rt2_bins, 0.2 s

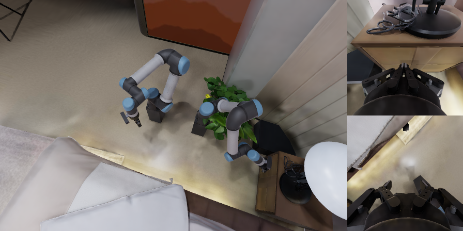R 327 -241 377, 1 1 -100, -64 -77 -1, 85. L 295 869 130, 0 71 -70, 100 0 0, 1. Camera 734 191 1629, -39 -13 -91, -31 95 0

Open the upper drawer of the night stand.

0 128 128 128 128 128 128 0 128 137 129 128 128 128 254
